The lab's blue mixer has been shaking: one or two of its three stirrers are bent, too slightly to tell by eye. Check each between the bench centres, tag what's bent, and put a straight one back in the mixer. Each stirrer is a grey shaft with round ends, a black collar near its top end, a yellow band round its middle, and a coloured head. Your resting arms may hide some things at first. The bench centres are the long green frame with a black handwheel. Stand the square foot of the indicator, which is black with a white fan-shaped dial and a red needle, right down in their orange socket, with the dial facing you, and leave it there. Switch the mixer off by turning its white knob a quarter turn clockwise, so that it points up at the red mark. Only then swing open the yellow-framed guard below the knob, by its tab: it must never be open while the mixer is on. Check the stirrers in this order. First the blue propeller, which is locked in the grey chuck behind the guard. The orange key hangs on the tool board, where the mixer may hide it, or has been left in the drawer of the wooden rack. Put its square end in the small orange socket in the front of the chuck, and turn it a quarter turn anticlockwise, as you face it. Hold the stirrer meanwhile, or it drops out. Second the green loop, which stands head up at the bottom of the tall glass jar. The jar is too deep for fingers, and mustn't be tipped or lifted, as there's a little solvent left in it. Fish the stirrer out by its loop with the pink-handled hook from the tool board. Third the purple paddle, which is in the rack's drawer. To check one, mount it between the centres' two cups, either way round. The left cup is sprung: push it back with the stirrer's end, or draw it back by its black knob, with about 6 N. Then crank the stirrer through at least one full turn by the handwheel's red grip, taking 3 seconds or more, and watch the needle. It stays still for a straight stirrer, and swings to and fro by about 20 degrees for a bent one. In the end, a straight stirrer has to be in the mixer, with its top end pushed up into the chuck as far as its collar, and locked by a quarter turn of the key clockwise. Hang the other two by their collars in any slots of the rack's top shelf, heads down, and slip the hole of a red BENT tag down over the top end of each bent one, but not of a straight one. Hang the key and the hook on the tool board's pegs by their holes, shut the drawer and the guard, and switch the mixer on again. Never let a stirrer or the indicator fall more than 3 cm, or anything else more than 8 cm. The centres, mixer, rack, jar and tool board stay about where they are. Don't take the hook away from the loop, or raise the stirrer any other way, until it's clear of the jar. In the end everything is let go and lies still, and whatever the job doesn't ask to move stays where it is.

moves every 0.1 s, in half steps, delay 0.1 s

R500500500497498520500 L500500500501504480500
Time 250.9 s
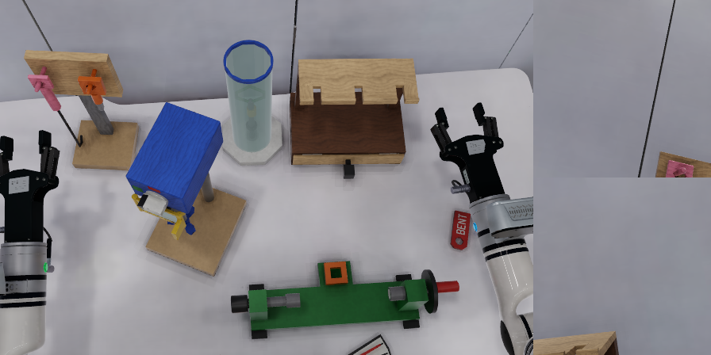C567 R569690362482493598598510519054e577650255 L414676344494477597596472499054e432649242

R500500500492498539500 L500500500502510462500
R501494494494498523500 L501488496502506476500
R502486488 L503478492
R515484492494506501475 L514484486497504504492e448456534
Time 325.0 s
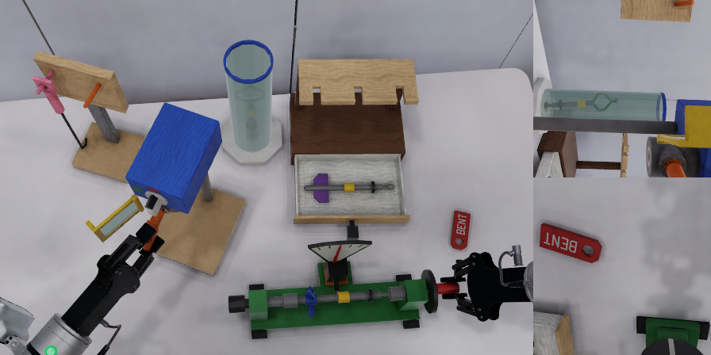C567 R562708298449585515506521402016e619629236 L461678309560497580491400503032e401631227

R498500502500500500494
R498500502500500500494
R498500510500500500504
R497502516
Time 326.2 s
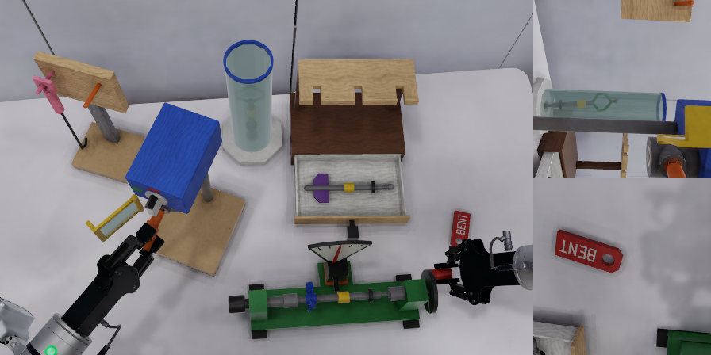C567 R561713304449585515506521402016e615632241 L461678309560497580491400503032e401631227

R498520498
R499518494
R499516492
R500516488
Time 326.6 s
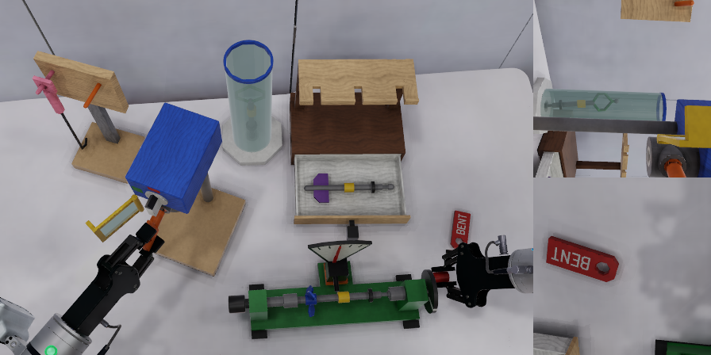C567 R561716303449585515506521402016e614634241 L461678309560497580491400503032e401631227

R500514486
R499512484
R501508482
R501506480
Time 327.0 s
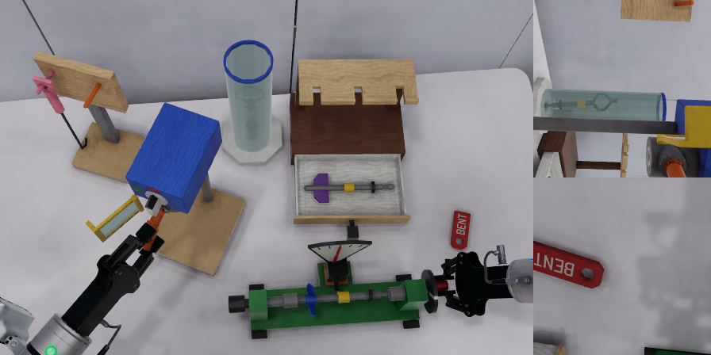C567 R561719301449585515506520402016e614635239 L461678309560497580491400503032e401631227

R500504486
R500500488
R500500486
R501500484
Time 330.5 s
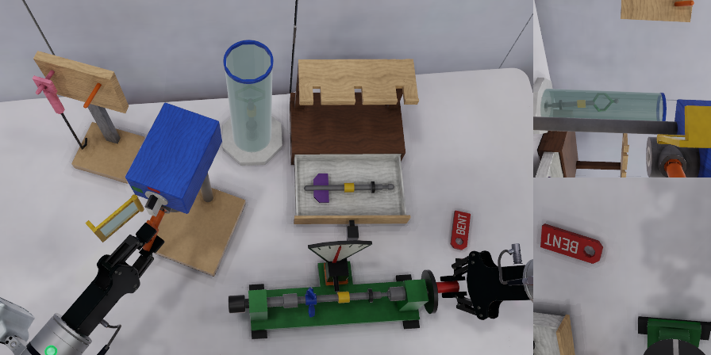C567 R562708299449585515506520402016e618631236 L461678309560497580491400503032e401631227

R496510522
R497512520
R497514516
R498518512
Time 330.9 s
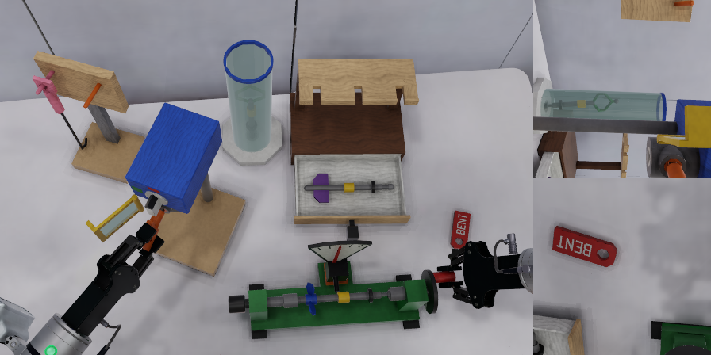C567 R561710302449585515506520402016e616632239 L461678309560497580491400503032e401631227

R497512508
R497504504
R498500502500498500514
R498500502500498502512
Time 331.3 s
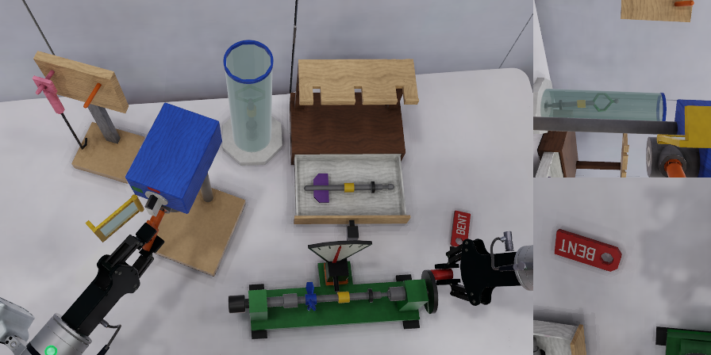C567 R561711303449585515506520402017e615632241 L461678309560497580491400503032e401631227

R500502502500500500508
R504502503
hold
hold
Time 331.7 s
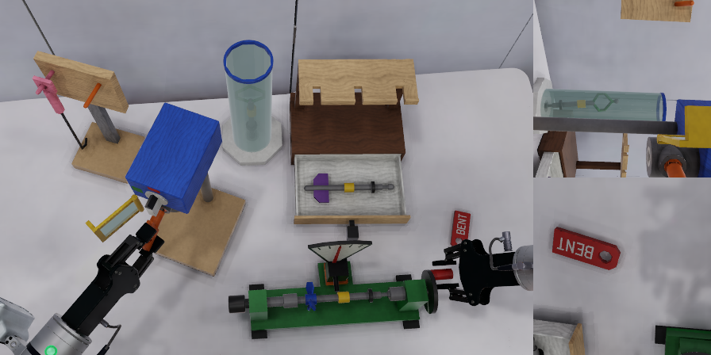C567 R561712303449585514506520402027e615632241 L461678309560497580491400503032e401631227

R511478496
R518458491
R504442478
R483438467
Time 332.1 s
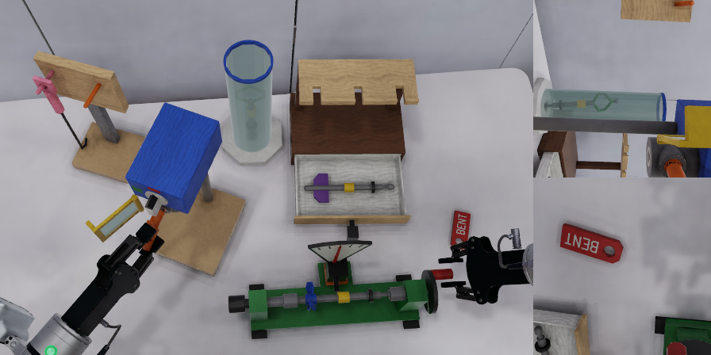C567 R561705302448584515505520402027e617630240 L461678309560497580491400503032e401631227

R456464471e500504486
R443494478e484524497
R444504483
R443508489
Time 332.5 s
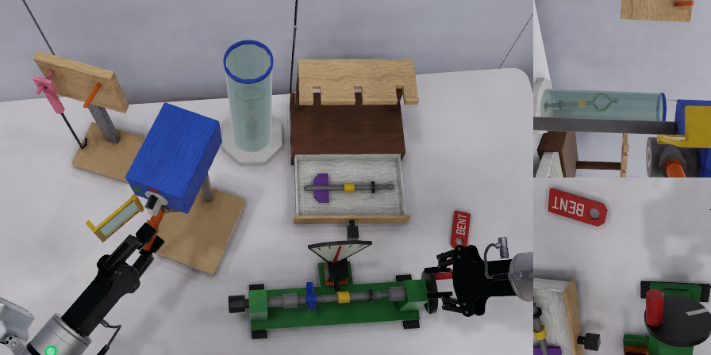C567 R553700297449585514505520402027e617631238 L461678309560497580491400503032e401631227

R434512493
R434510493
R444508497
R454510497
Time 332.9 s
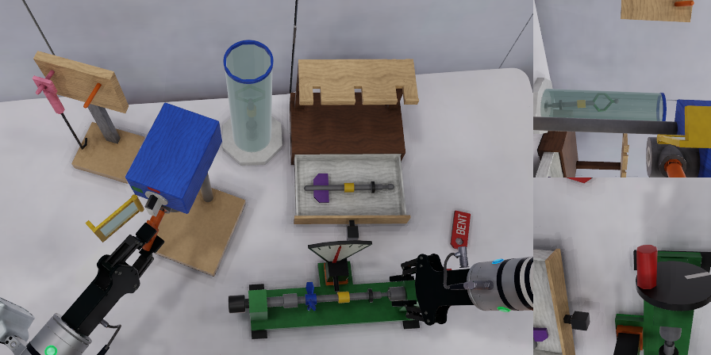C567 R541702295449585514505520402027e613635240 L461678309560497580491400503032e401631227

R460508497
R468508499
R472506499
R478504498
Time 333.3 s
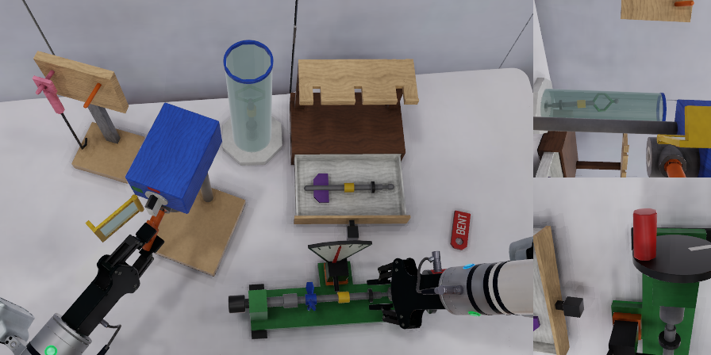C567 R534704295449585514506520402027e610638242 L461678309560497580491400503032e401631227

R482502499
R484502499
R484502499
R484502497
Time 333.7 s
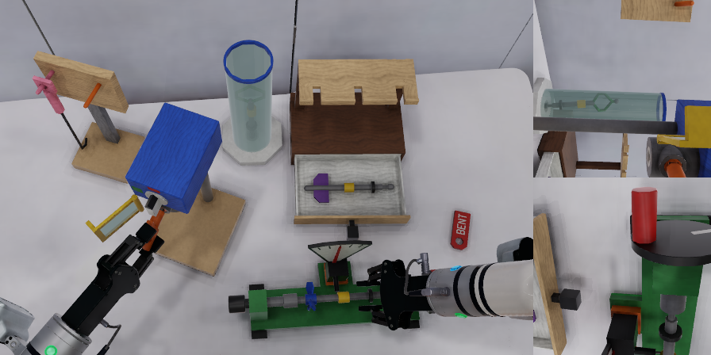C567 R531705294449585514506520402027e608640243 L461678309560497580491400503032e401631227

R486502498
R492502501
R496500501
hold
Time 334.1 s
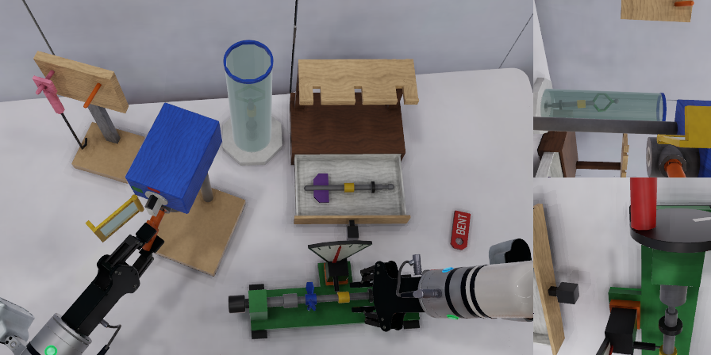C567 R529706294449585514506520402027e607641243 L461678309560497580491400503032e401631227

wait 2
R496508501
R491516503500498502500
R483528505
R477538506499500504500
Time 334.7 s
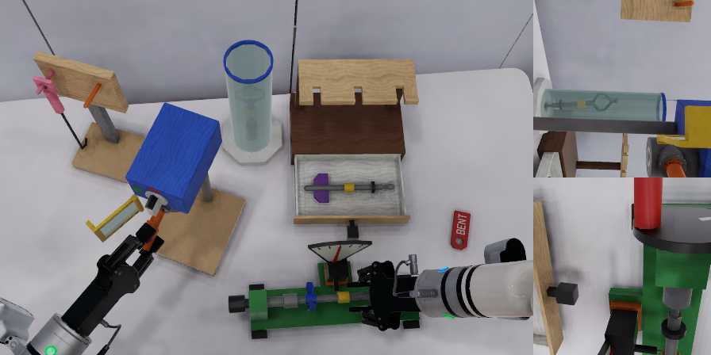C567 R528708295448584514507520402027e605642243 L461678309560497580491400503032e401631227

R479528505
R488516502
R494506501500500500480
R498502502500500500480
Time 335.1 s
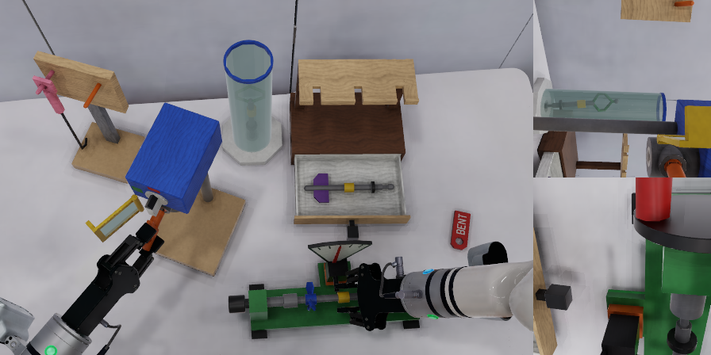C567 R524713295447584514506520402023e603644243 L461678309560497580491400503032e401631227

R500502502500500500488
R500502500500500500492
R500502500500500500492
R500502498500500500492
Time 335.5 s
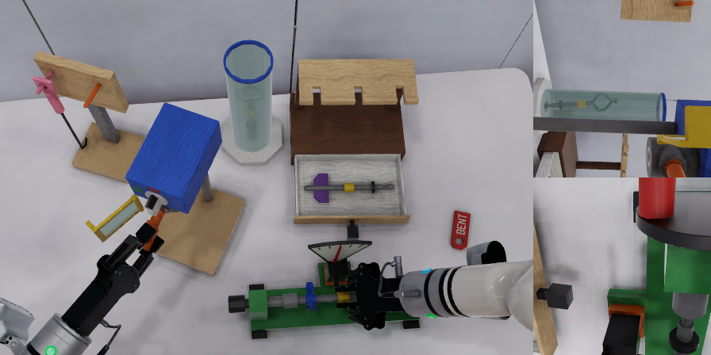C567 R524713295447584514506520402016e602644244 L461678309560497580491400503032e401631227

hold
hold
R492500499
R486500498
R482500497
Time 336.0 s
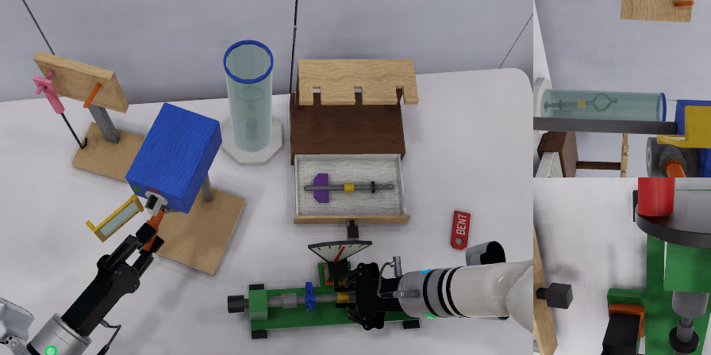C567 R524713295447584514506520402016e602644244 L461678309560497580491400503032e401631227

R480500499
R484496497501500496490
R490494498501500494490
R492490499502498488490
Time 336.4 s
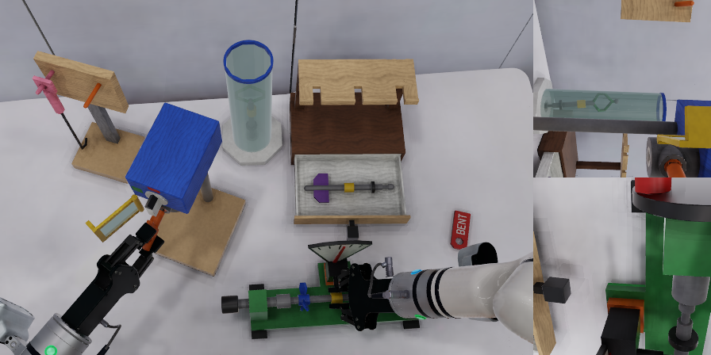C567 R522713295449585515506520402016e600645246 L461678309560497580491400503032e401631227

R492486499501498482490
R496482499503496480490
R502482500503496482490
R518486501502498488490
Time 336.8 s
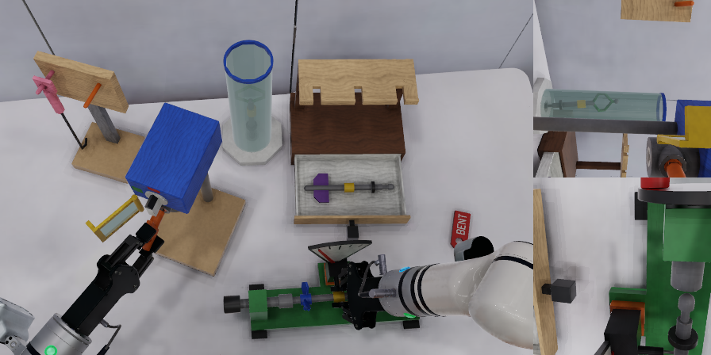C567 R523711295462591515508520402016e597644251 L461678309560497580491400503032e401631227

R532488501501498492490
R531490499
R526494500501500496490
R516480501
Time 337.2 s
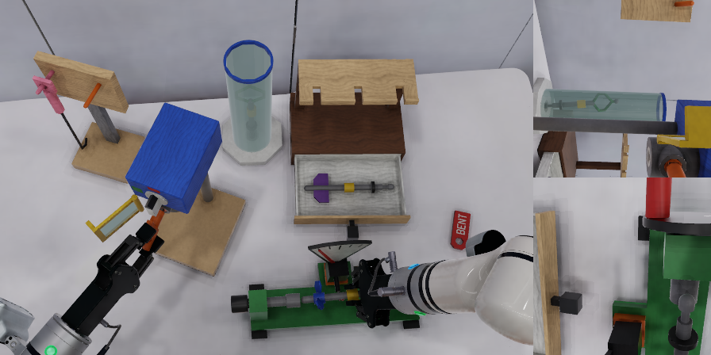C567 R528709296466593515511520403016e598642254 L461678309560497580491400503032e401631227

R504462501
R477446506506486501490
R458440511512474502490
R441438517515468505490
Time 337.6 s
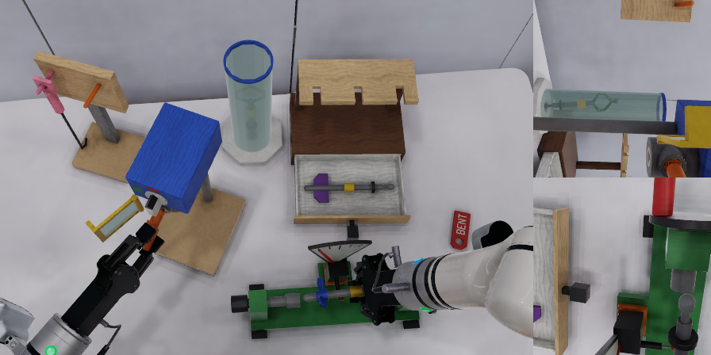C567 R526701296466593515516522404016e598639258 L461678309560497580491400503032e401631227

R435442516515466505490
R433444515516466503490
R435448516516466503490
R439456516518466503490
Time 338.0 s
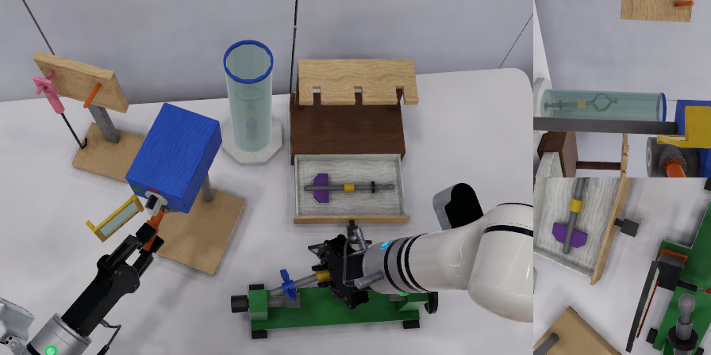C567 R513690299460590517538533413016e593635267 L461678309560497580491400503032e401631227

R445464515518466503490
R451474512520468503490
R455482513520470503490
R464494512520470501490
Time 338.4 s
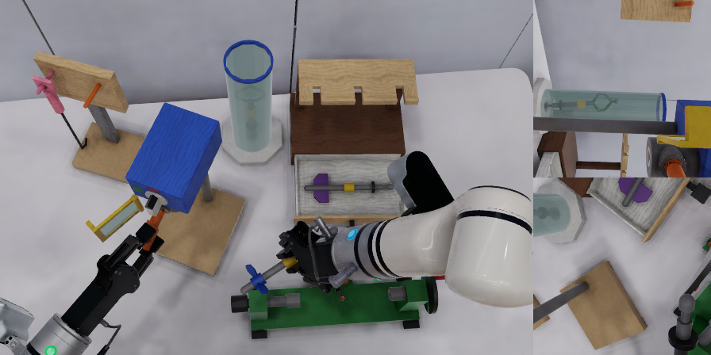C567 R503684302454587518557545431016e588631273 L461678309560497580491400503032e401631227

R469502513522470502490
R476512512524472502490
R480516513522474504490
R482520511522474502490
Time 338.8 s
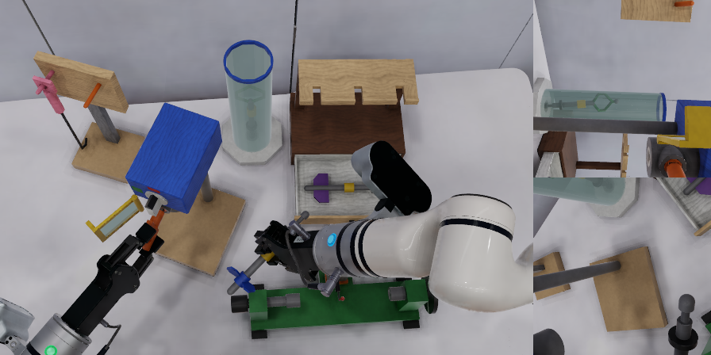C567 R496684304448583521570555454016e587631273 L461678309560497580491400503032e401631227

R484522514522474502490
R482522511522474502490
R484522514524474502490
R484520512524474502490
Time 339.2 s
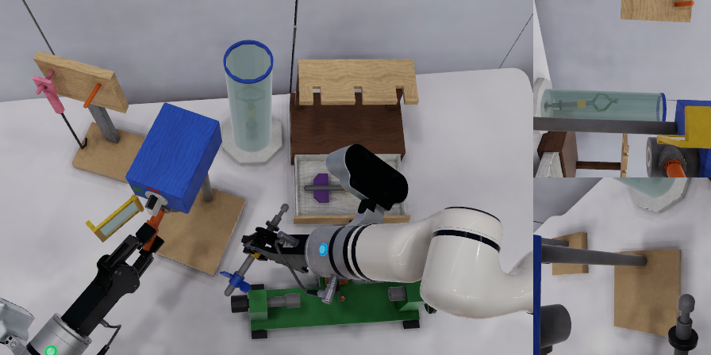C567 R492689306443579524577561481016e589633271 L461678309560497580491400503032e401631227

R484522514524476502490
R484522514524476500490
R484522512524476500490
R484520514526478500490
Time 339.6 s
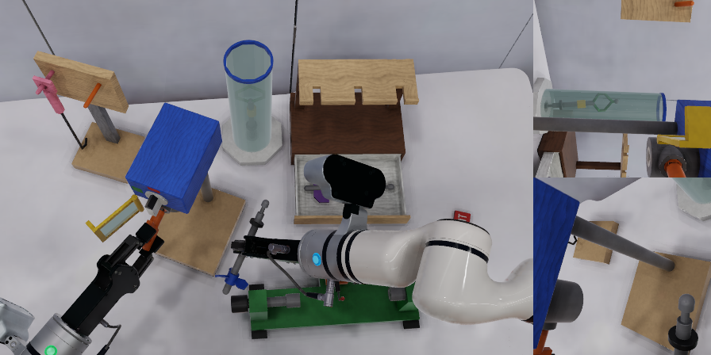C567 R488693309438574526578562508016e590634270 L461678309560497580491400503032e401631227

R484520514526478500490
R482520511528478501490
R482520513528478501490
R482520511527478498490
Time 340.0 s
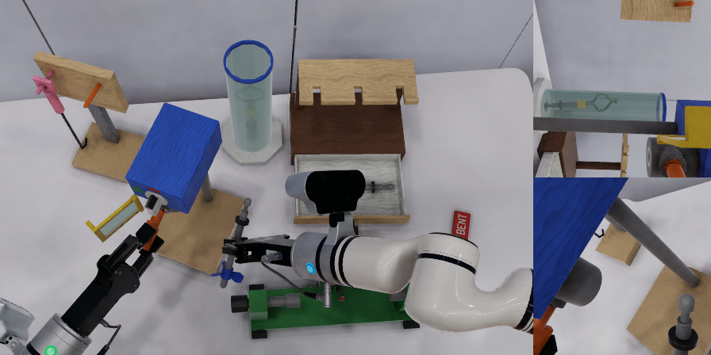C567 R484698311433568530574558535016e589636269 L461678309560497580491400503032e401631227

R484518514529478499490
R478516513530476501490
R480518513528478501490
R477514515529478499490
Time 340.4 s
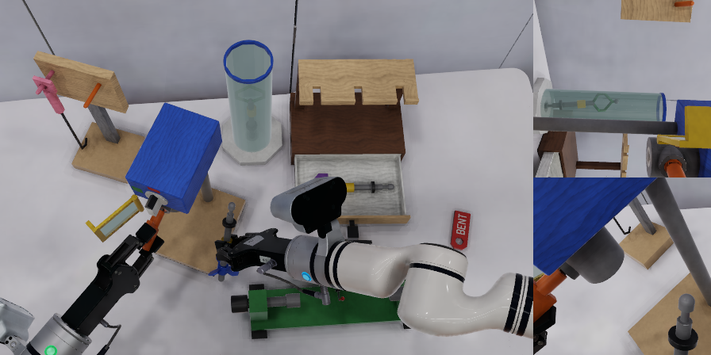C567 R481702313429562531566547558016e588636269 L461678309560497580491400503032e401631227

R475510516529478499490
R470504519529478499490
R468502521531478497490
R462498522531478497490
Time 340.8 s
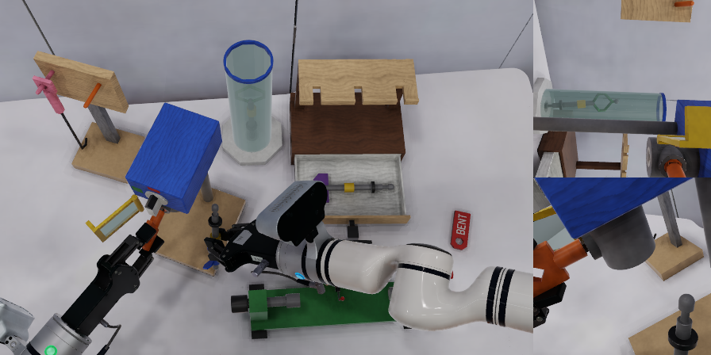C567 R476705316425557532556531577016e583634273 L461678309560497580491400503032e401631227

R463498518527480496490
R473494514519488497490
R478494511514490498490
R482498511514490498490
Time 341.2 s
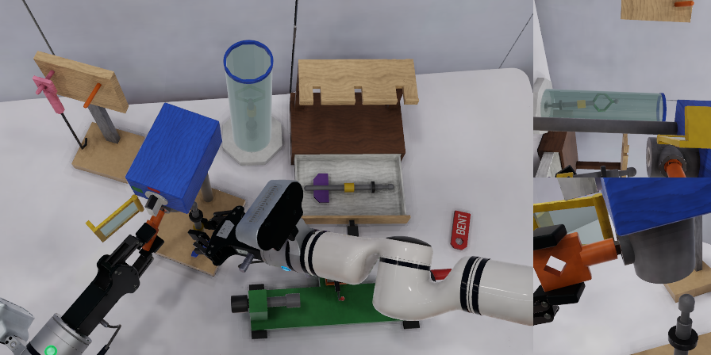C567 R470705320422554532547515587016e577633276 L461678309560497580491400503032e401631227

R482496511514490498490
R483496507511492498490
R487498508511492498490
R487498506511492498490
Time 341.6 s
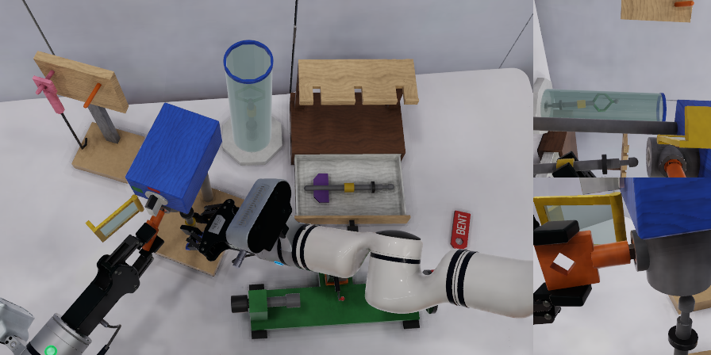C567 R467705322421553532542507591016e573632277 L461678309560497580491400503032e401631227

R487498508511494498490
R487496506508494499490
R493498503
R498498502
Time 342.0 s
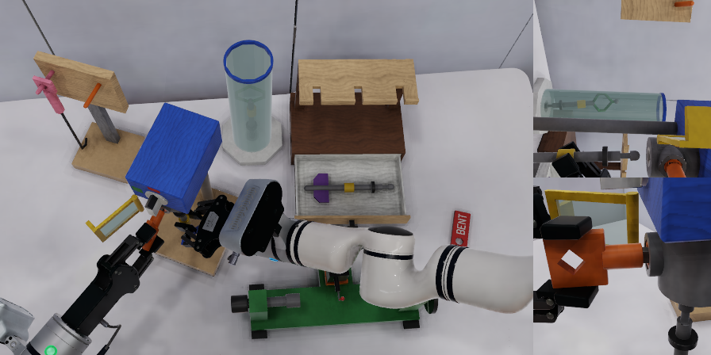C567 R465705323421552532538500593016e571631278 L461678309560497580491400503032e401631227

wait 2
R500498500
R500496500501500504490
R498492500501502508490
R502492498500502510490
